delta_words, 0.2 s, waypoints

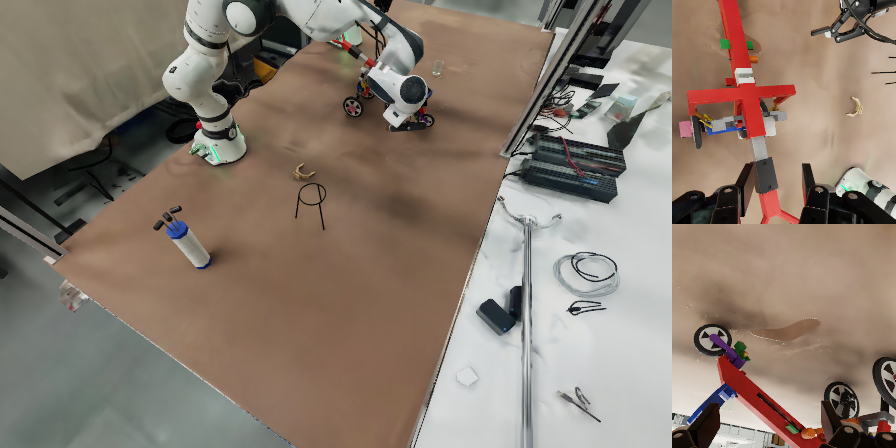R 244 699 1007, 13 66 74, -99 14 5, 85. L 145 496 1250, -30 86 -42, -38 -51 -77, 43. Camera 852, -1 82 57, 100 2 0

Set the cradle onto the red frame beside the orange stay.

R left 56 down 9 near 26 tipnear 10 ccw 14 tipright 11 open 3 L right 43 up 16 near 6 tipnear 13 ccw 1 tipleft 3 close 1
